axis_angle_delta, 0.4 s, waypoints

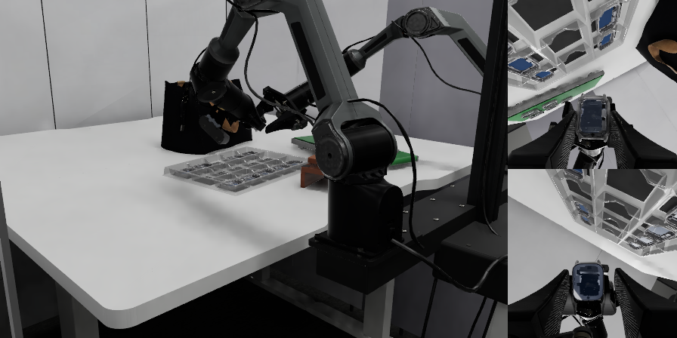R 451 38 116, 17 90 -40, -86 -5 -50, 49. L 448 66 127, 28 -85 -45, 87 3 50, 37. Camera -343 810 302, 70 -66 -27, -68 -73 0

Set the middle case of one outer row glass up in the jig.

right position: 0.5 0.5 -0.1; rotation: 0.02 -0.31 -0.95 0.8; gripper: 5.0
left position: 0.0 0.0 0.0; gripper: 3.1
